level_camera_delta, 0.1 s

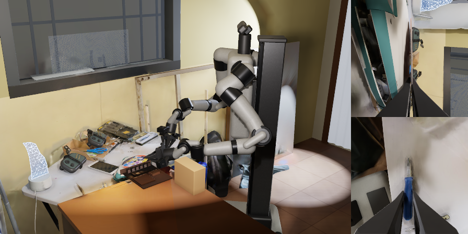R -49 832 1801, -22 88 -42, -88 0 47, 14. L -132 771 1573, -96 23 17, -23 -97 3, 1. Camera 856, 0 34 94, 100 0 0

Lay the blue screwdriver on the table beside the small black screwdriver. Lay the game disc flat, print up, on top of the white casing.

R499501501500500501486 L500499499500501500499
